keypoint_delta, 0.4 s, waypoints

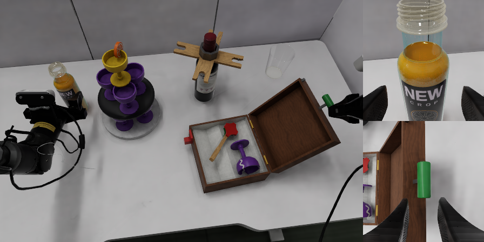R 334 482 313, -26 86 44, 96 18 21, 26. L -307 586 424, -1 33 94, 100 0 1, 71. Camera 694, 0 86 51, 100 0 0

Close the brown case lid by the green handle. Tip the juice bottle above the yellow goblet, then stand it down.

R497515507506499503497497501 L499509520503504501494505498
